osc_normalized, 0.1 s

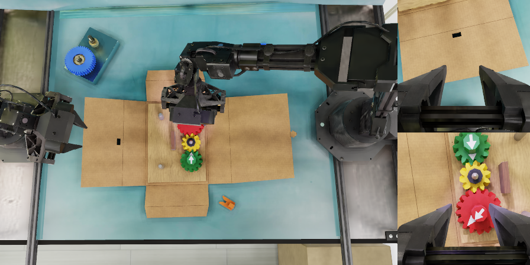R 4 -22 99, -44 -2 -90, 9 99 -6, 47. L -46 257 154, -7 -41 -91, -98 19 -1, 41. Camera -160 -29 823, 18 0 -98, 0 -100 0

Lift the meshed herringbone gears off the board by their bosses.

[0.009, 0.007, -0.015, 0.004, 0.016, 0.023, -0.50, 0.000, 0.000, 0.000, 0.000, 0.000, 0.000, -0.30]
